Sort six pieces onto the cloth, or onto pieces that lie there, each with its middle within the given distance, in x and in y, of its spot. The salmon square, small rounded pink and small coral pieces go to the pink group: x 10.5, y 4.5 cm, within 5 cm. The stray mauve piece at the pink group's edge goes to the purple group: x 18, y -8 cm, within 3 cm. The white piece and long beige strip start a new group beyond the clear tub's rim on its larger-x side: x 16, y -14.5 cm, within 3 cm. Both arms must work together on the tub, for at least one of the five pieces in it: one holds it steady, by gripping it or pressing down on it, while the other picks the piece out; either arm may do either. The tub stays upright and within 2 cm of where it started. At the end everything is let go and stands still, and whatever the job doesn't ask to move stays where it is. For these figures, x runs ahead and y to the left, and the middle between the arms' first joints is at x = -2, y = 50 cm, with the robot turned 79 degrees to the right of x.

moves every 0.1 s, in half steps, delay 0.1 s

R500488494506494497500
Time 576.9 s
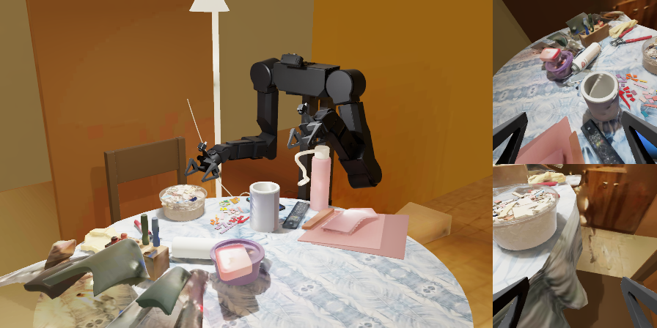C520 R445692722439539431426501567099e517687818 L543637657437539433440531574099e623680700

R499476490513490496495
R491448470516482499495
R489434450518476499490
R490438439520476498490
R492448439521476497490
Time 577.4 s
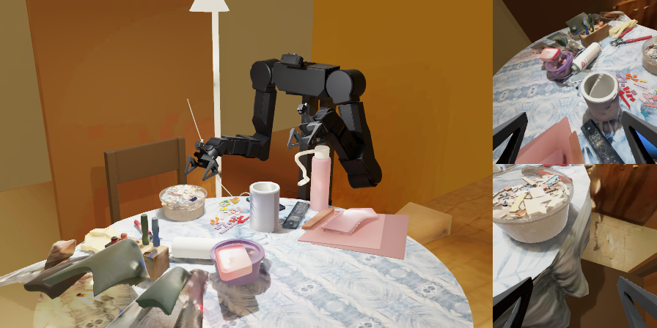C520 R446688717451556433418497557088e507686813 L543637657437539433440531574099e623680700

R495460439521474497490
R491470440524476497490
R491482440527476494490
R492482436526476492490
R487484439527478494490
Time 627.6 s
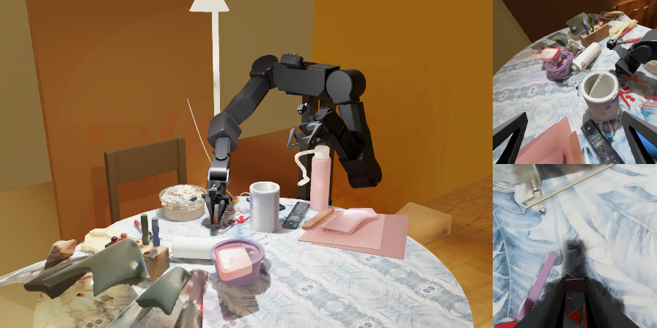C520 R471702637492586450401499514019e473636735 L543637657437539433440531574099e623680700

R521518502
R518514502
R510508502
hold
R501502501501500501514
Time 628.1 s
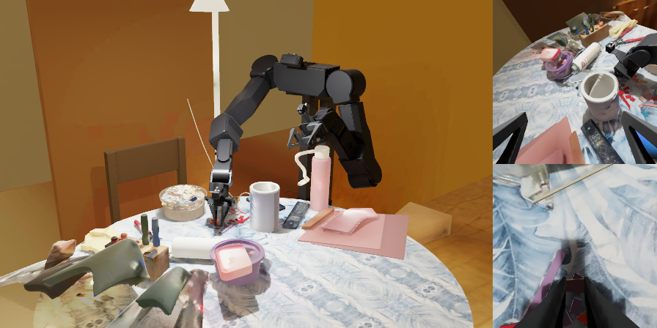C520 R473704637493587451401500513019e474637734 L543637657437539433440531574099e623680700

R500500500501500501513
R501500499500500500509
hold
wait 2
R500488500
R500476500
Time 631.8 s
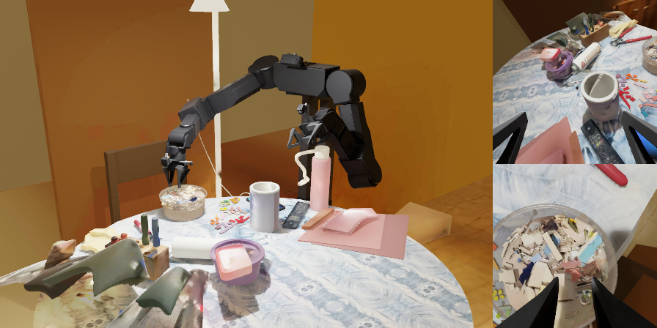C520 R432682673489595472407500535035e445625764 L543637657437539433440531574099e623680700

R497514500
R497508494
R499504496
hold
hold
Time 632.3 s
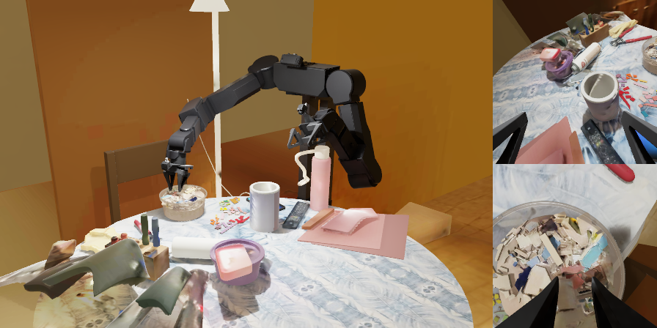C520 R432686673489596473407500536035e446625763 L543637657437539433440531574099e623680700

hold
hold
hold
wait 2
R499504501501500499505
R499508501501500499505
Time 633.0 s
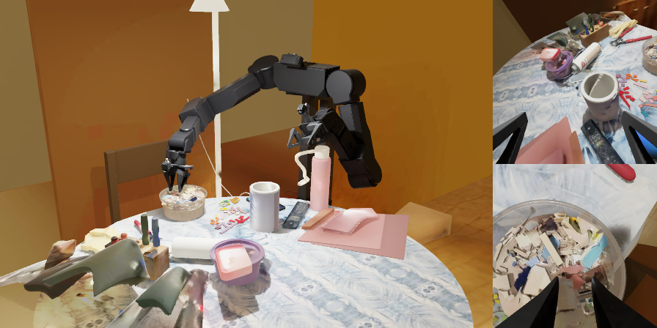C520 R432686673489596473406499535036e446625763 L543637657437539433440531574099e623680700

R499512501
R503512500
R504512499
R506516500
R506516503
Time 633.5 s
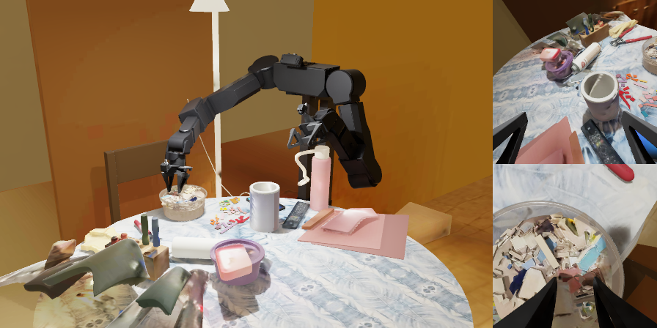C520 R431687673489596473406499535039e446625762 L543637657437539433440531574099e623680700

R507518505
R504516504
R506512503
R506510503
R506510503
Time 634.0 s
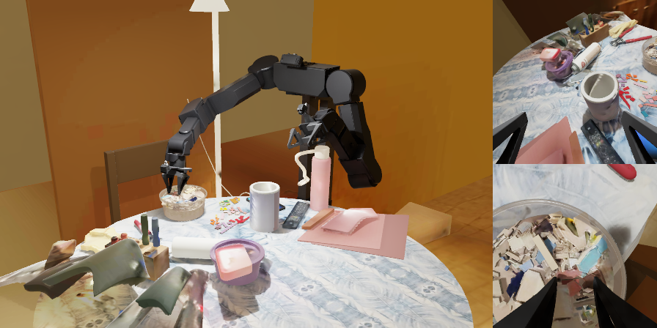C520 R431688673489596473406499535039e447626762 L543637657437539433440531574099e623680700

R506510503500500500495
R506510503500500500495
R507508502501500499490
R504502502501500499490
R503502500500498500490
R500502503500500500490
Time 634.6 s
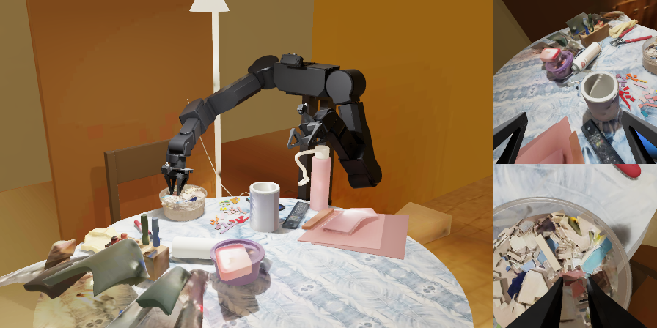C520 R432689673489596473406500535024e447626762 L543637657437539433440531574099e623680700

R497504506500502500490
R496502504500500500492
R497502506500500500493
R497502503500500500495
R500502503500500500495
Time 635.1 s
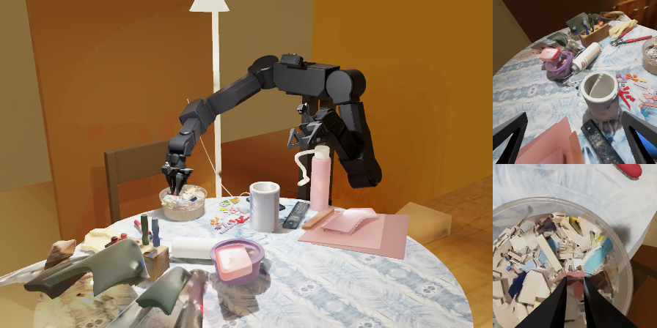C520 R432689673489596473406500535017e447626762 L543637657437539433440531574099e623680700

R500494503500500500505
R501486501
R500478500
R494472500
R489472500
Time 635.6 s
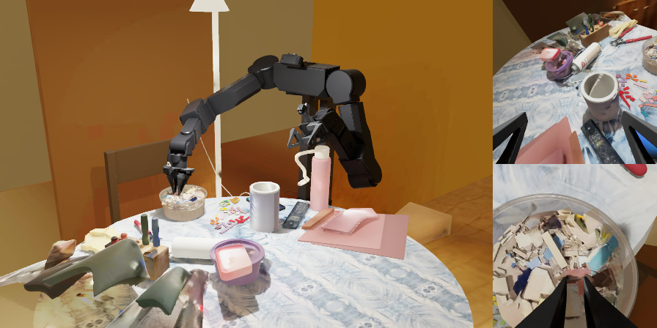C520 R434689673490596474406500534017e447626762 L543637657437539433440531574099e623680700

R485474498
R485478498
R485478498
R485478498
R485478498
R487480498
R492482494
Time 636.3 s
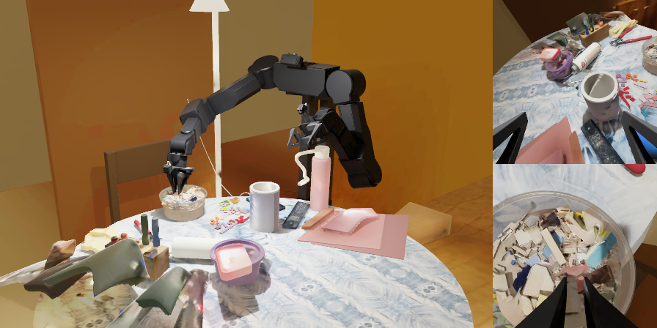C520 R433688674490596474406500534017e447626762 L543637657437539433440531574099e623680700

R496488496
R499496499
hold
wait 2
R500488500
R500474500
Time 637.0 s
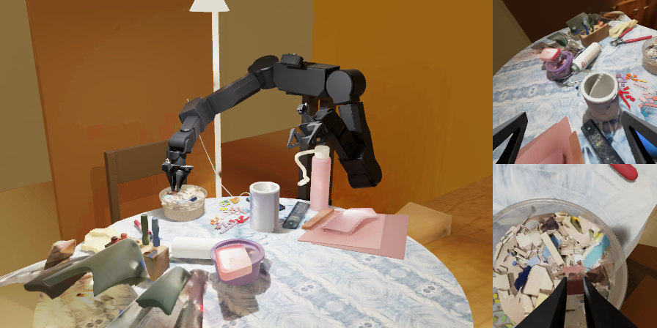C520 R433686673490596473406499535017e446625763 L543637657437539433440531574099e623680700

R523450492500492500500
R544430483499484501500
R566442474496480501500
R577466475496480501500
R581486479500482500500
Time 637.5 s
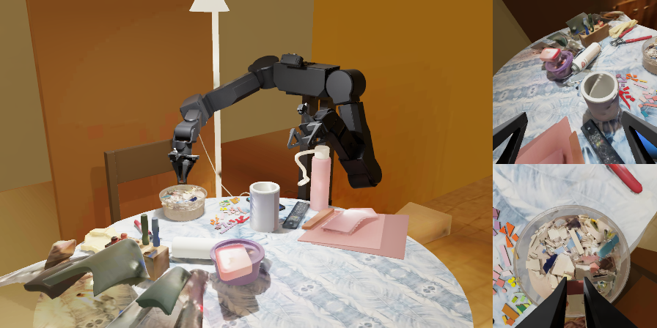C520 R440675672492596472404499527017e445621763 L543637657437539433440531574099e623680700

R563496483500486500500
R572504477500484500500
R584510473500482500500e515496467
R600514473500478500500e520496460
R576508479501482501500
